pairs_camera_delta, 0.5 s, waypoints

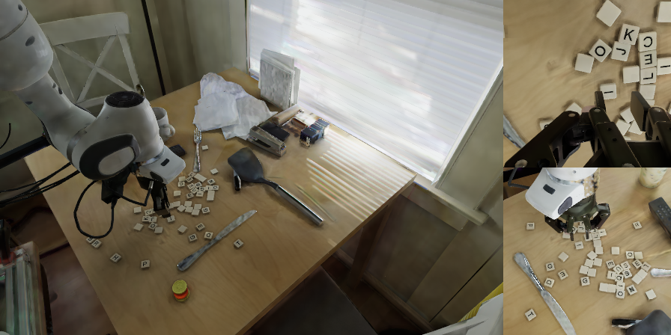R -226 108 869, 3 70 72, -26 -69 68, 32. Camera 732, -1 -71 -70

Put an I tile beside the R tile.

position x=+13 y=+14 z=+17 rotation rx=-1.5 ry=-6.0 rz=-4.4 grip=+1
